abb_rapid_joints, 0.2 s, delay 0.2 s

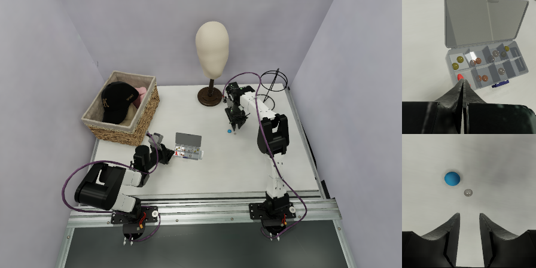R joints 17 129 113 -69 3 0, 414 -185 61, 11 -1 -99, 29 -96 4, 26. L joints -16 83 10 53 22 -15, 289 149 40, 74 -59 -32, -48 -80 36, 0. Camera -170 16 945, 53 -1 -85, -3 -100 0
T_ROB_R: MoveAbsJ [16.6,128.6,113.2,-68.7,2.5,0.2], vmax, fine, tool0;
T_ROB_R: g_MoveTo 25.6;
T_ROB_L: MoveAbsJ [-15.9,82.9,9.7,53.3,21.7,-15.2], vmax, fine, tool0;
T_ROB_L: g_MoveTo 0.0;

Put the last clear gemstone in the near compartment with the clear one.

T_ROB_R: MoveAbsJ [16.0,130.8,111.4,-65.3,0.1,-5.6], vmax, fine, tool0;
T_ROB_R: g_MoveTo 25.1;
T_ROB_L: MoveAbsJ [-15.5,83.0,9.2,49.9,22.7,-15.3], vmax, fine, tool0;
